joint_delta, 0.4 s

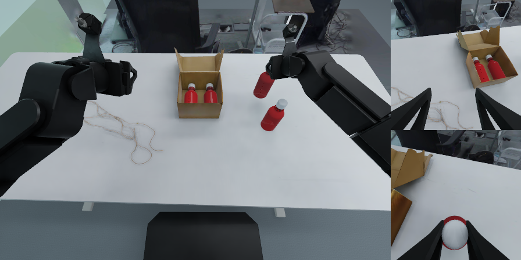R joints -37 33 42 -83 -45 -17 46, 699 -230 170, 73 16 -67, 21 -98 0, 29. L joints 29 -45 -43 126 38 43 -60, 551 208 284, 79 -17 -58, -21 -98 1, 60. Torso joints 43. Base. Camera 219 23 580, 50 2 -87, 0 -100 -2

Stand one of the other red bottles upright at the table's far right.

R397434499736500563434471 L500500500500500500500502 B500500500
